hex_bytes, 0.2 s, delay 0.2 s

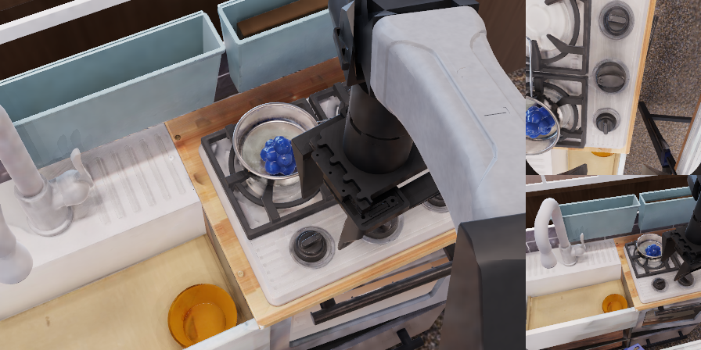R 60 621 285, 1 100 -2, 51 -2 -86, 60. Camera 725, 0 88 47, 100 0 0

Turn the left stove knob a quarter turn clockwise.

7F48117FE7F67F5800314
